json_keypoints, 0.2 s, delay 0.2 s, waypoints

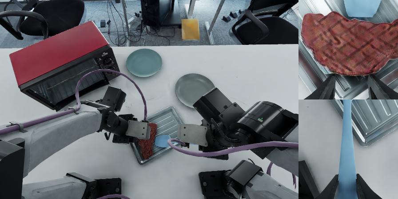R 121 -143 107, 4 9 -99, 98 -20 2, 15. L 181 80 23, -9 -43 -90, -98 19 1, 37. Camera 53 20 591, 44 0 -90, -6 -100 -3
{"right": {"points": [115.7, -153.7, 226.7, 103.3, -139.1, 106.9, 138.1, -146.2, 107.7]}, "left": {"points": [191.7, 132.4, 130.7, 153.3, 85.6, 23.3, 208.9, 75.1, 22.9]}}

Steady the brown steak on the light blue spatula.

{"right": {"points": [116.6, -157.1, 220.0, 112.9, -140.7, 100.8, 132.6, -144.3, 101.3]}, "left": {"points": [188.6, 119.0, 127.9, 149.5, 68.8, 22.5, 204.3, 58.6, 21.7]}}
